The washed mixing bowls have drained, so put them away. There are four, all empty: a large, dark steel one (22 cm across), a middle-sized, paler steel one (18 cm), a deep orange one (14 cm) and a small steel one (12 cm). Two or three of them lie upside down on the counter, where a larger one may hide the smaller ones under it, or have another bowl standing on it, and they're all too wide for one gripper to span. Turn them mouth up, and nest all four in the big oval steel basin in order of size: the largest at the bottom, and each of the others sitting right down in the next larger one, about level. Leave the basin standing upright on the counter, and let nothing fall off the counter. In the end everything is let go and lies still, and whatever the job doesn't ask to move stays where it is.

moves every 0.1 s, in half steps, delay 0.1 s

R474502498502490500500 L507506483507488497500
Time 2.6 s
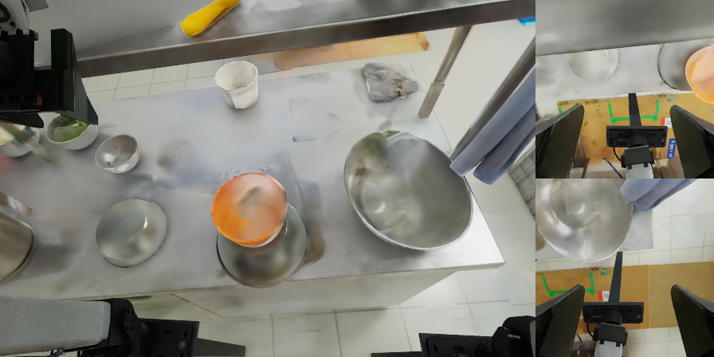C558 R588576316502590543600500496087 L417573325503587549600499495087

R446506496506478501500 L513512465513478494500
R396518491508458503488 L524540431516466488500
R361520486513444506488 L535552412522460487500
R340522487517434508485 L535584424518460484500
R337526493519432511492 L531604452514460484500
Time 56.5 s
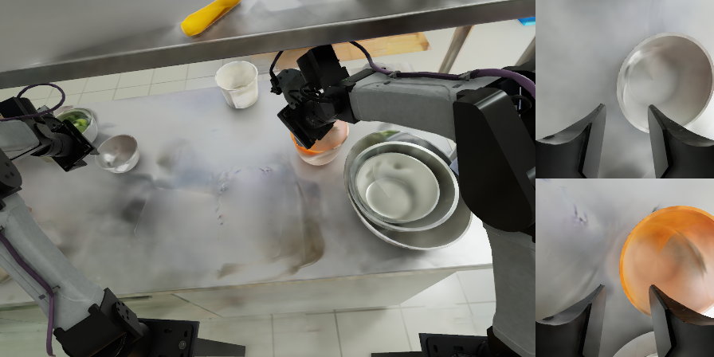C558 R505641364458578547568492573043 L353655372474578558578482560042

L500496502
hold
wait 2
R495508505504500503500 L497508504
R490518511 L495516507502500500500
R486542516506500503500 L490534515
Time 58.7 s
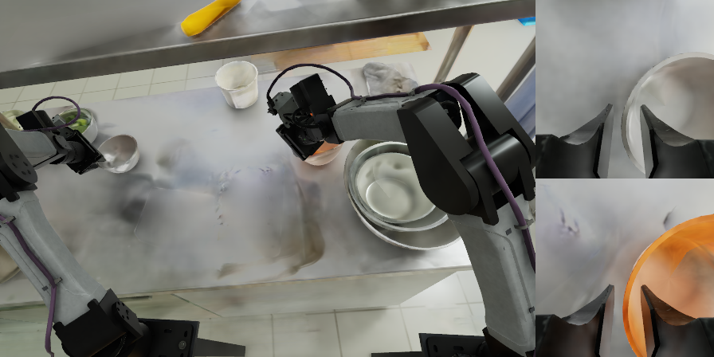C558 R501659368458578547568492573019 L350668377474576559579481559019

R502500498498500500488 L500504498498500500489
L500504498
hold
hold
R503486492 L505486497
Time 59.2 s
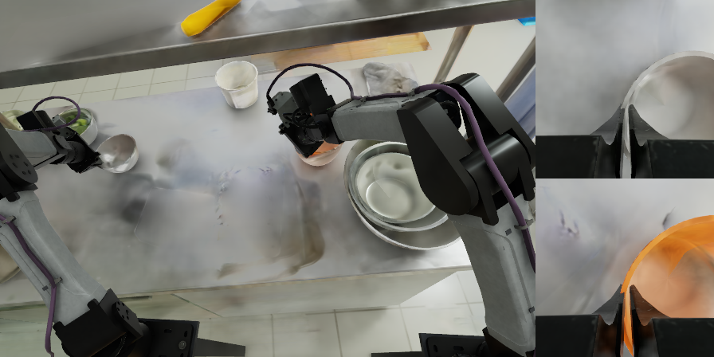C558 R501659368459577548568492573005 L350668377474576559579481559004

R505472491496498497496 L507468497
R491446462496492497496 L539456494500510500498
R479420436498484498496 L574442492502518500498
R460402395500474498496 L622440481502526500498
R446388369506468503496 L660434484504534503498
R450384355506462503496 L677426493508538503498
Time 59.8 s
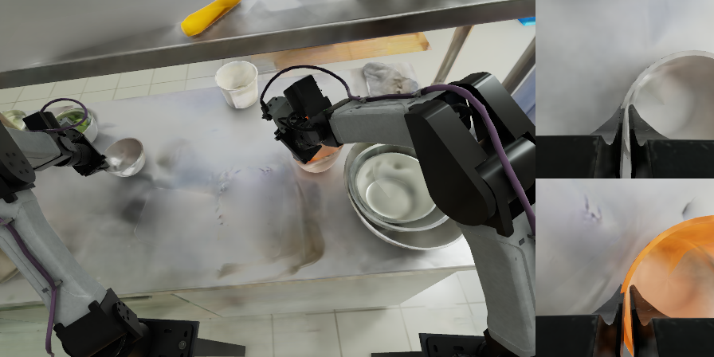C558 R498654358458580542564493577005 L361668372479579557581482555004

R463390351506458503496 L673418503512538504497
R498388360504458501496 L663408505516536504498
R527386368502458500496 L655402506520534505498
R566382394502462500496 L655404502520534505498
R591384414502464502496 L658410496518532503498
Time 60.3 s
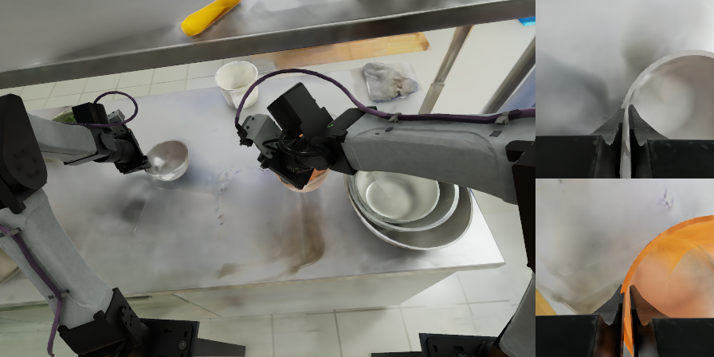C558 R493634331448579532544493590005 L397662368495582557593482533003

R624408441500472502496 L657418488516532502498
R649432459500478500496 L659422478514530500498
R662468467500484500496 L656426470512528500498
R662490467500486500496 L655430464510528499498
R654508466502490502496 L654434455508528497498
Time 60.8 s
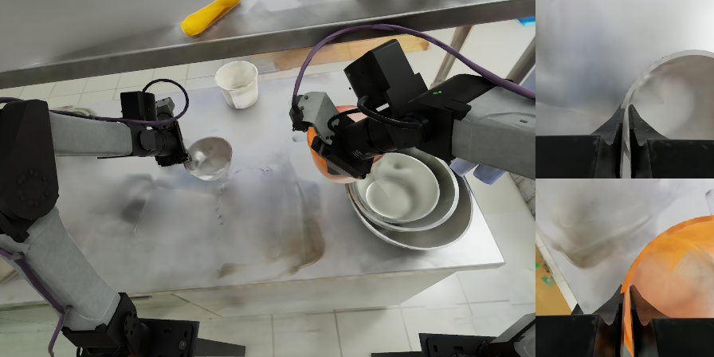C558 R518619325444578529537491593005 L431654364510580560598482507003

R646514470506492503496 L651438445507528497498
R616532478509494505496 L618446450507522497498
R589544486511496506496 L589450458507516497498
R544568490511494506496 L542458476507504497498
R516578500513492506496 L508464485506498499498
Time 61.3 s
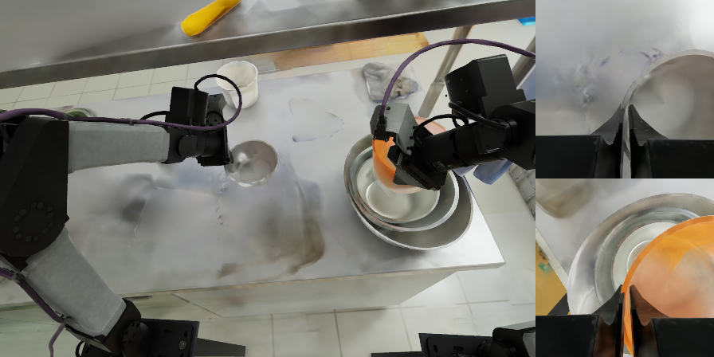C558 R547628322447579531543493590005 L460648357524578557597481485003

R498570500511490506496 L495466491506494499498
R497560495505492507496 L495466491506496499498
R496530499507494507496 L495466491507496497498
R495508505509494507496 L495464491507496497498
R495494507509496507496 L499466494507498497498
